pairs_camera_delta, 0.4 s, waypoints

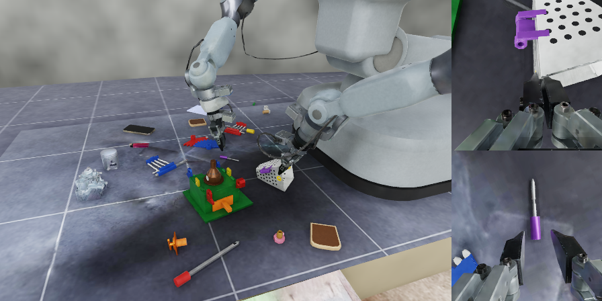R -12 -15 1133, 24 89 40, -27 46 -85, 28. L 182 74 942, -28 63 73, 72 -36 59, 3. Camera 584, 0 -88 -48

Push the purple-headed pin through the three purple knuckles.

R: position x=+2 y=+18 z=+12 rotation rx=+0.1 ry=+0.3 rz=+0.0 grip=+1 | L: position x=+0 y=+0 z=-1 rotation rx=+0.0 ry=+0.1 rz=+0.0 grip=-3
